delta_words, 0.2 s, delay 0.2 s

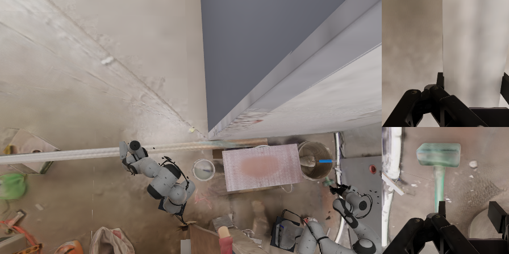R 1471 2119 -100, 3 93 37, -95 15 -29, 60. L -198 2136 179, -13 99 -2, -9 0 100, 70. Camera 2283, 12 98 17, 99 -12 0

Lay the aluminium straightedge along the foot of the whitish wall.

R right 0 tipaway 0 open 1 L right 114 down 18 away 8 tipright 2 close 41
